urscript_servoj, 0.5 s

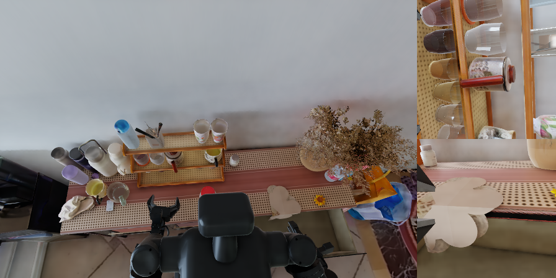R joints 82 -20 -26 -117 -114 19 19, 98 -389 269, 84 14 -52, -52 -7 -85, 33. L joints 71 9 7 -148 7 2 -2, 250 237 409, 95 -12 -29, -13 -99 -2, 107. Camera 6 55 1490, 44 -3 -90, -4 -100 1
servoj([1.4329, -0.3454, -0.4562, -2.0436, -1.9923, 0.3294, 0.3367]) # right
rq_move(175) # right
servoj([1.2471, 0.1594, 0.1152, -2.5904, 0.1185, 0.0376, -0.0383]) # left
rq_move(0) # left

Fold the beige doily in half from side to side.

servoj([1.4691, -0.4322, -0.5393, -2.3696, -2.1983, 0.1330, -0.3304]) # right
rq_move(207) # right
